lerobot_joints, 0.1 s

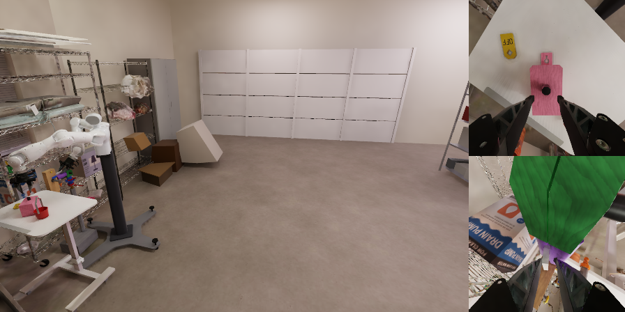R joints 14 -58 -58 -122 -105 -3 43, 408 -19 62, 64 45 -62, -76 45 -46, 24. L joints 154 43 -110 -48 -44 -18 -67, 468 522 143, 0 1 -100, -100 -2 0, 46. Camera -412 2536 1026, -32 -88 -35, -94 35 0
{"right_j1.pos": 13.6, "right_j2.pos": -57.8, "right_j3.pos": -58.5, "right_j4.pos": -122.2, "right_j5.pos": -104.8, "right_j6.pos": -3.3, "right_j7.pos": 43.1, "right_grip.pos": 27, "left_j1.pos": 153.9, "left_j2.pos": 43.0, "left_j3.pos": -109.7, "left_j4.pos": -48.4, "left_j5.pos": -43.8, "left_j6.pos": -17.5, "left_j7.pos": -67.3, "left_grip.pos": 52}

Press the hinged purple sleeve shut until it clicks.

{"right_j1.pos": 13.6, "right_j2.pos": -57.8, "right_j3.pos": -58.4, "right_j4.pos": -122.2, "right_j5.pos": -104.7, "right_j6.pos": -3.3, "right_j7.pos": 43.1, "right_grip.pos": 31, "left_j1.pos": 153.9, "left_j2.pos": 43.0, "left_j3.pos": -109.7, "left_j4.pos": -48.4, "left_j5.pos": -43.8, "left_j6.pos": -17.5, "left_j7.pos": -67.3, "left_grip.pos": 53}
